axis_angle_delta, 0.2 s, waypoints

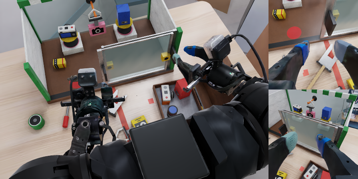R 268 -175 280, 90 39 -21, 40 -92 -1, 33. L 318 54 164, 82 -23 -52, -25 -97 2, 38. Camera -51 66 787, 45 -16 -88, -34 -94 0

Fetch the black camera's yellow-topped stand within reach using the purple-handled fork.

right position: 0.0 0.0 0.0; rotation: 0.48 0.09 -0.87 0.1; gripper: 3.4
left position: -2.5 3.2 -1.7; rotation: 0.24 0.13 -0.96 5.0; gripper: 3.9
